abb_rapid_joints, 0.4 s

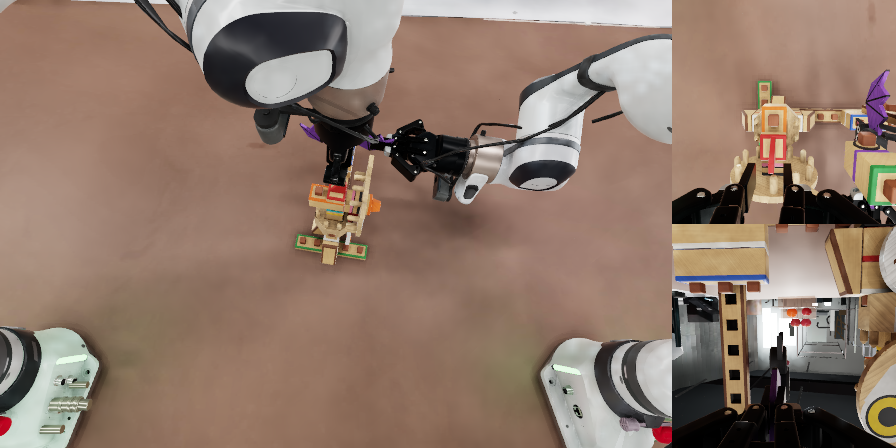R joints 30 22 -6 -141 124 97 15, 414 -93 190, 15 99 1, -99 15 -1, 6. L joints -45 11 -20 -103 4 114 -147, 291 -17 293, 0 0 -100, 99 -15 0, 27. Camera 5 1 790, 37 -2 -93, 2 -100 3
T_ROB_R: MoveAbsJ [30.0,22.3,-6.3,-140.8,123.7,97.0,15.2], vmax, fine, tool0;
T_ROB_R: g_MoveTo 5.8;
T_ROB_L: MoveAbsJ [-45.0,11.5,-19.5,-102.7,4.1,113.7,-147.1], vmax, fine, tool0;
T_ROB_L: g_MoveTo 26.9;

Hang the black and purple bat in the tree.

T_ROB_R: MoveAbsJ [30.9,17.0,-6.1,-144.0,124.9,99.9,15.5], vmax, fine, tool0;
T_ROB_R: g_MoveTo 0.0;
T_ROB_L: MoveAbsJ [-45.0,11.4,-19.6,-102.7,4.1,113.4,-147.0], vmax, fine, tool0;
T_ROB_L: g_MoveTo 27.1;
